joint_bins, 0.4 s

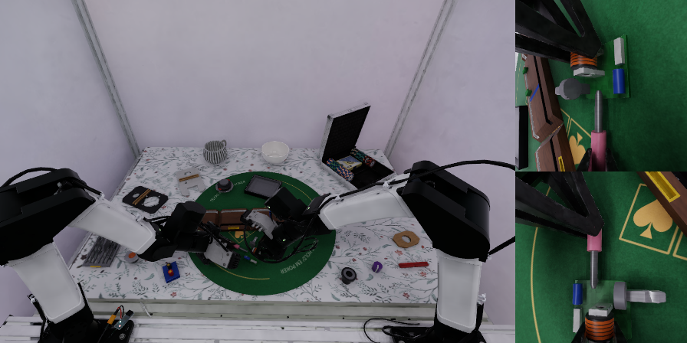R joints 55 113 65 -11 -19 0, 214 4 24, 2 58 -81, 88 -40 -26, 19. L joints -46 100 31 28 15 77, 240 89 21, 32 -71 -62, -63 33 -70, 10. Camera -167 -1 655, 76 2 -65, 2 -100 0

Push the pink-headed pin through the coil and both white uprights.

128 128 128 128 128 128 32 128 128 129 126 128 129 0
